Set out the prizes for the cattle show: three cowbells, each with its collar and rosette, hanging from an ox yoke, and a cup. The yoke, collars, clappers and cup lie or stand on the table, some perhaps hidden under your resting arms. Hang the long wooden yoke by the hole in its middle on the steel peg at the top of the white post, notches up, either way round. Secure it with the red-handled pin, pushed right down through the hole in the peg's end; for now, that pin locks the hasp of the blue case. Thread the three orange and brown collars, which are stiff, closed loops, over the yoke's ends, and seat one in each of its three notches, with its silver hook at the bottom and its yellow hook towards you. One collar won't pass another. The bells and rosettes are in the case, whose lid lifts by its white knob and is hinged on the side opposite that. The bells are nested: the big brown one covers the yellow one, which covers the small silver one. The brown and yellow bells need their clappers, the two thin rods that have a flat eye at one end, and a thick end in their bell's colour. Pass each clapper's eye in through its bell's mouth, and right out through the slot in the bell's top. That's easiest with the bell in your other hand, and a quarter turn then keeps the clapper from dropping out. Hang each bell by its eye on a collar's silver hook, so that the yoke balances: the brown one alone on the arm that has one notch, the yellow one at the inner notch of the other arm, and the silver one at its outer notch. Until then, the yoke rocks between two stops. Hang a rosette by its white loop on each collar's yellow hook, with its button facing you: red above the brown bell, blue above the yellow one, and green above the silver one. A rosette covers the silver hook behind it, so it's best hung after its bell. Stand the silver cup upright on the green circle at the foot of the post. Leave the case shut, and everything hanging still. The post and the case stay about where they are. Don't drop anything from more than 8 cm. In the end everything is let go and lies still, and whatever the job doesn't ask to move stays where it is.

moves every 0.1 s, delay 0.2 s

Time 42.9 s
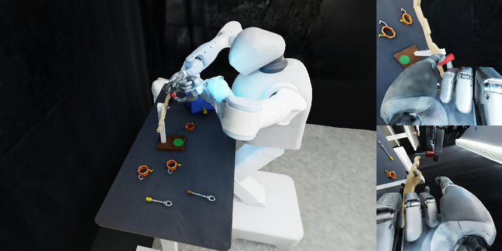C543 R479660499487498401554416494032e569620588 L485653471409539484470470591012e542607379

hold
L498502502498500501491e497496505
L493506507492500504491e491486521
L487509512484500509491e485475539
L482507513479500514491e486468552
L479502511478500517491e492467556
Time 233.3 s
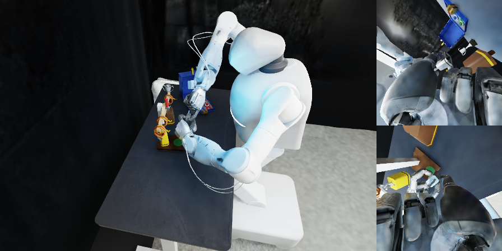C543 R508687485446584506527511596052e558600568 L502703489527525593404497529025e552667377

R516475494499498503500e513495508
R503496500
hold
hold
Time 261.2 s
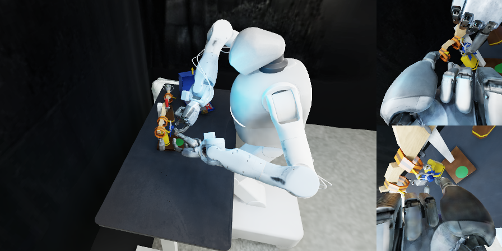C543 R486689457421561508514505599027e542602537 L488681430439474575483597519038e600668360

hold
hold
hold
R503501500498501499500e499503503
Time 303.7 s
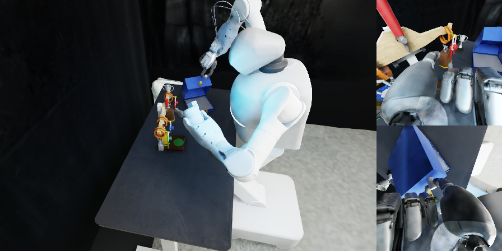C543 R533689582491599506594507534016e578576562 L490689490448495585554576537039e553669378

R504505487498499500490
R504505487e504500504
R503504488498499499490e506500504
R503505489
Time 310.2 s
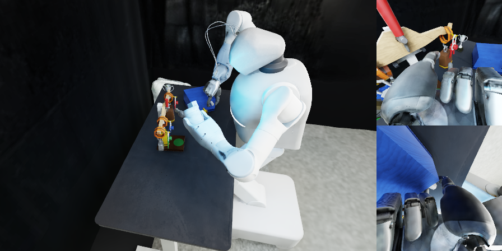C543 R542723548502599489592503540038e577602585 L490689490448495585554576537039e553669378

R481490465492497504500e514519516
R477484463491497504500e518523517
R473477465491497505500e521526517
R469469471492499507500e524528517
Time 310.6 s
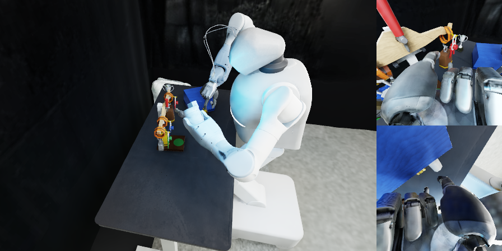C543 R534719533498597478589512544038e583610591 L490689490448495585554576537039e553669378

R467463479492501508500e527529515
R467457488493502508500e529530513
R469454499495503508500e531530510
R472452510495505508500e532529507
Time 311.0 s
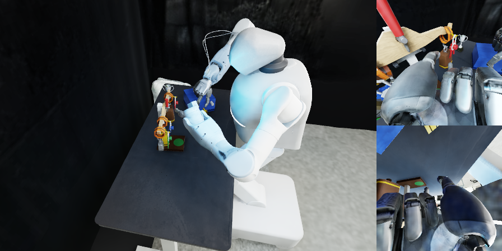C543 R520703524487594467587527541038e594622597 L490689490448495585554576537039e553669378

R477453519496507508500e532526504
R483456525498508507500e531524502
R488459529498508506500e529522499
R493467529499507504500e524517498
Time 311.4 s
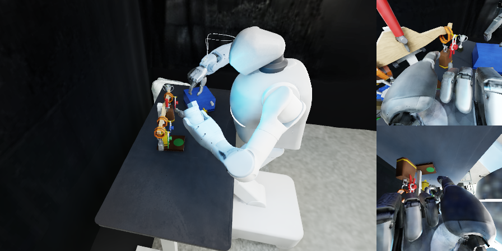C543 R509682531473589465587539532038e607633599 L490689490448495585554576537039e553669378

R497473526499506503500e519513497
R499480520499505503500e515510498
R500490512500503501500e509506498
R500496504e503502499
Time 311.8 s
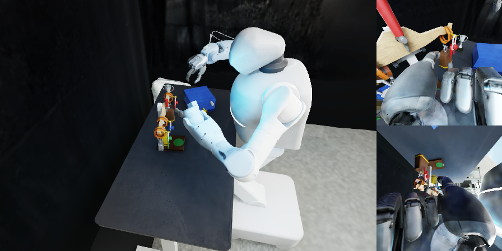C543 R507670543465587466587544522038e615639598 L490689490448495585554576537039e553669378

hold
hold
hold
hold
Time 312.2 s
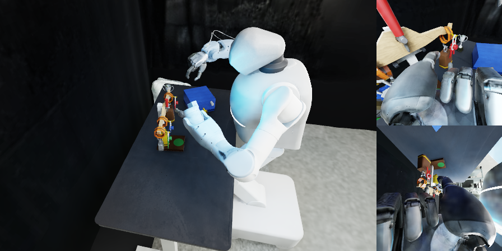C543 R507669544464587467587544522038e617640598 L490689490448495585554576537039e553669378

R499502502499501499500e499499500
R495506507496503496500e496496501
R489512513493505493500e490492502
R484517520491507490500e485488502
R479521527489511488500e480487502
R475525531488513487500e476487502
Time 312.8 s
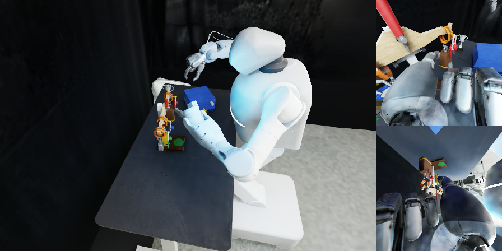C543 R503674550471587461593536511038e612637599 L490689490448495585554576537039e553669378

R472528535487515487500e471488500
R469528538488517488500e469490499
R467528541489519490500e467492497
R468527540490519492500e467496495
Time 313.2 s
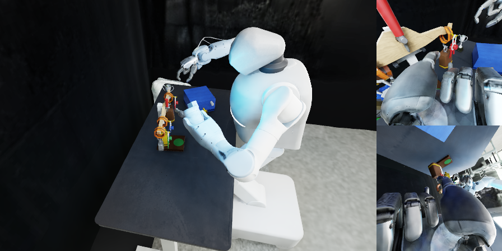C543 R491685566476583450597517483038e601632599 L490689490448495585554576537039e553669378

R470526539492519493500e468500494
R472523535493517495500e471502493
R475520531494515497500e473504492
R480517524496512498500e479505493
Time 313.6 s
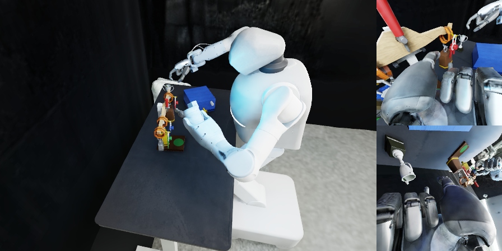C543 R478696584469578446589503454038e588631597 L490689490448495585554576537039e553669378

R486512518498509499500e485505495
R492506510499506500500e492502497
R497502503e497501499
hold
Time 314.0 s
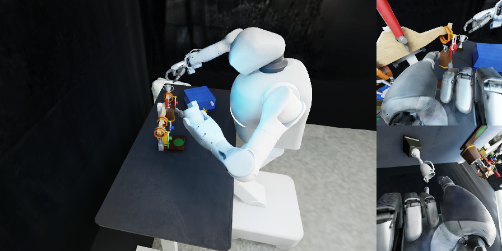C543 R472701592463577448581500442038e581633595 L490689490448495585554576537039e553669378

hold
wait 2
R499506499
R498512497
R497513495500499500500
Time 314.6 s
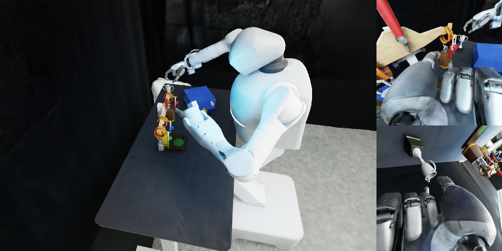C543 R471702592462577448581500441038e580634594 L490689490448495585554576537039e553669378

R497512496
R497511496
R498510497
R498508497
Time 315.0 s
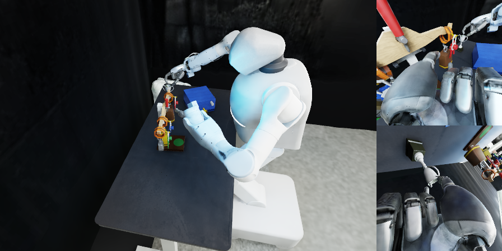C543 R470708590463577448581500442038e577636593 L490689490448495585554576537039e553669378

R498507497499499500494
R498506497499499500494
R499507498
R499506498
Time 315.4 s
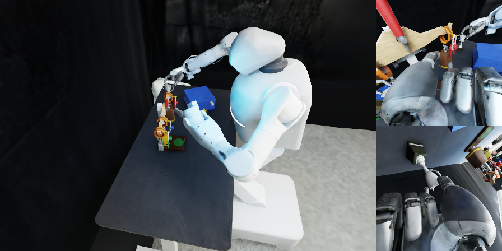C543 R469711590463577447582499443035e575637592 L490689490448495585554576537039e553669378

R499505498
R499504498
R499504498
R499504498
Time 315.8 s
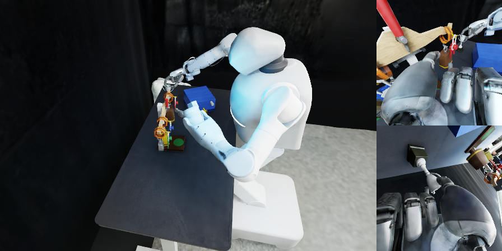C543 R469714589463577447582499443035e573639591 L490689490448495585554576537039e553669378

R499504498
R499503499
R499503499
R499503499
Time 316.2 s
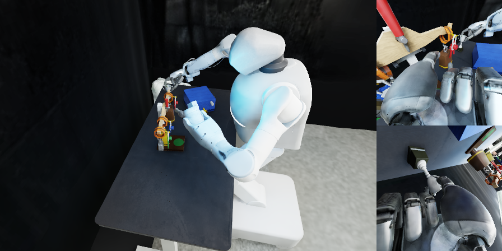C543 R469715588463577447582499443035e572640590 L490689490448495585554576537039e553669378

R499503498
R499503498
R499503499
R499503499
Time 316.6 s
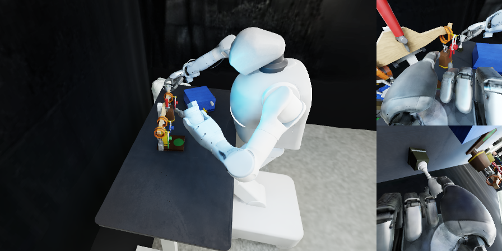C543 R469717588463577447582499443035e572640590 L490689490448495585554576537039e553669378

R499503498
R499502498
R499501499
Re502505500
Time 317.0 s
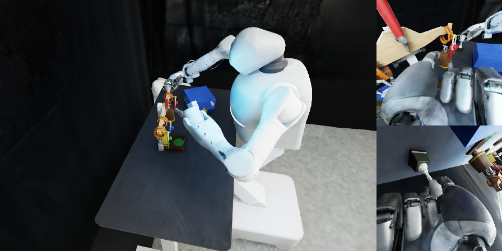C543 R468718588463577447582499443035e571641590 L490689490448495585554576537039e553669378

Re503505501
hold
hold
hold
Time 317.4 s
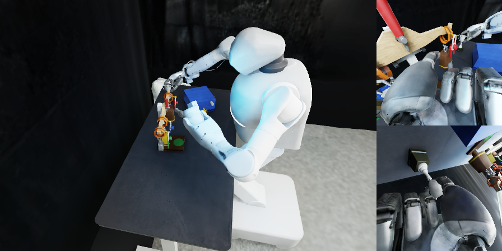C543 R468718588463577447582499443035e572642590 L490689490448495585554576537039e553669378

hold
hold
hold
hold
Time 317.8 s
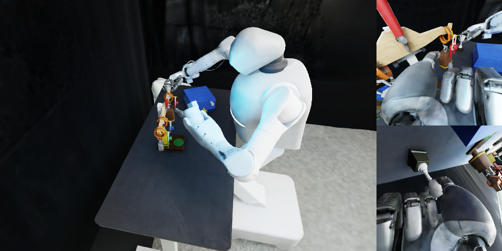C543 R468718587463576447582500443035e571642590 L490689490448495585554576537039e553669378

R498505498
R496510495500502500500
R495511493
R497508495500501500500
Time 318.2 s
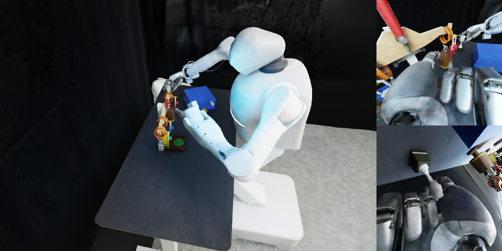C543 R467720587463576447581500442034e571643589 L490689490448495585554576537039e553669378

R498505497
R498505498
R498506497
R498506497
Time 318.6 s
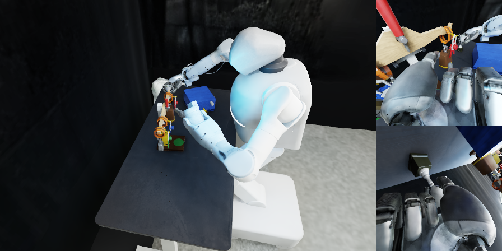C543 R466723585462577448581499441034e569645587 L490689490448495585554576537039e553669378

R499503498500500500467
R500501499500500500467
hold
hold
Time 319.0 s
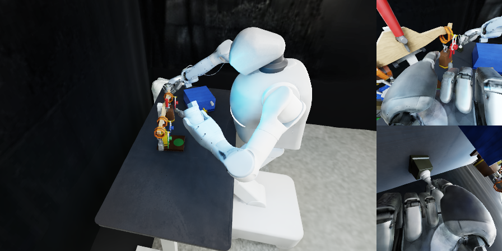C543 R466725584462577448581499441008e568646587 L490689490448495585554576537039e553669378

hold
R499494500
R499488500
R500485500
R500490500
R500490501
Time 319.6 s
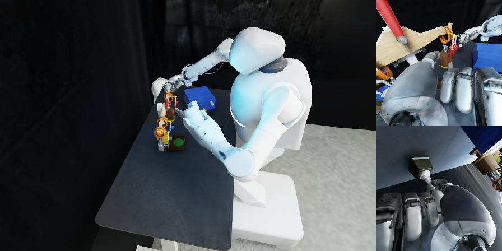C543 R466721584462577448581499441008e569644588 L490689490448495585554576537039e553669378

R500487500
R500486501
R500490500
R500496500
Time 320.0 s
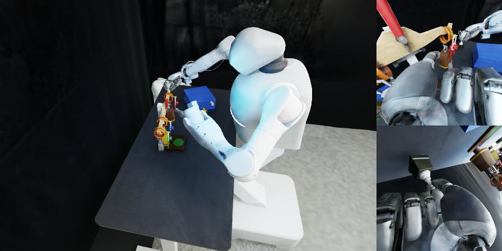C543 R466716585462577448581499441008e571641589 L490689490448495585554576537039e553669378

hold
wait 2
L500502498499500501500e500498498
L501508491497501504500e501491492
L501515481495502507500e503482483
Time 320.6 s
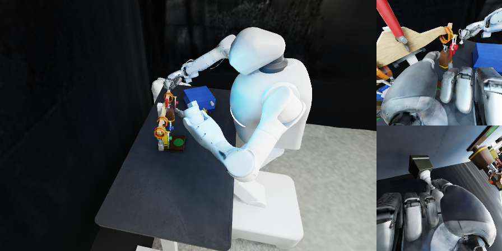C543 R466715585462577448581499441008e572640590 L490690490448496585554576536039e553667376

L503521470494503509500e505475477
L506524460493505510500e510470473
L509525452493505509500e514467472
L513524446493505508500e519466472
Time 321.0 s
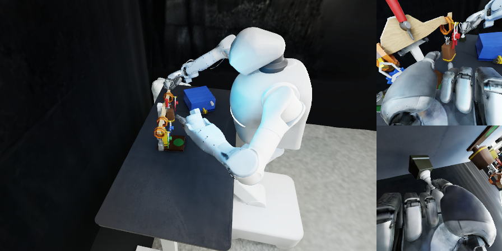C543 R466715585462577448581499441008e572640590 L492698478454497589545585527039e556658369

L517522444494505507500e522467475
L520518447496505505500e524471479
L520513454497504503500e523476483
L517508465498502501500e519482488
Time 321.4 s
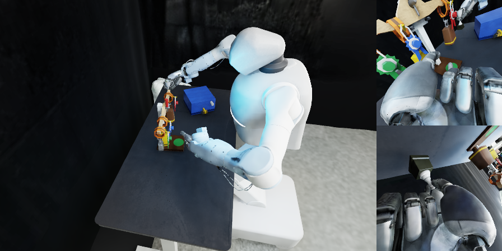C543 R466715585462577448581499441008e572640590 L499708455461500592538591516039e563646359

L511504479e513490493
L504501492e505496497
hold
hold
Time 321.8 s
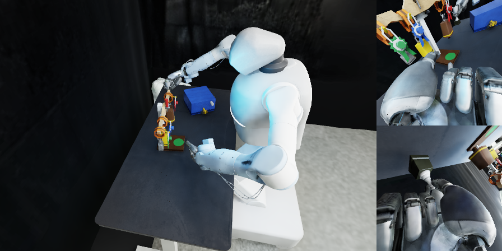C543 R466715585462577448581499441008e572640590 L504711445463501593537592514039e569640354

hold
hold
R501500498e501500501
R503499492498500499496e503498502
R505496485496500498496e506496504
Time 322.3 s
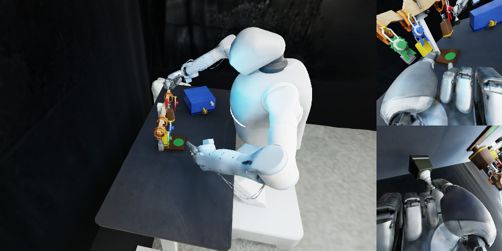C543 R466715584463577448581499441008e572640590 L504711445463501593537592514039e569640354

R508494477495500497496e509495506
R512491470494500496496e512493507
R515488463493499495496e515492508
R518484458493498495496e517493508
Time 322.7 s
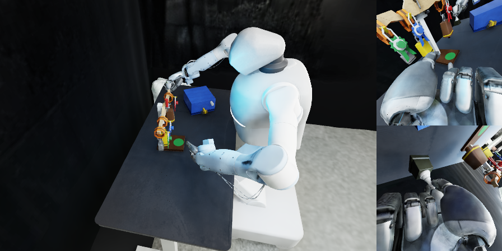C543 R470713574466574442580491441008e576638592 L504711445463501593537592514039e569640354

R522480454494497495496e519493508
R526476450494496496496e520493508
R529473450495495496496e521494507
R533470449496494496496e522495507
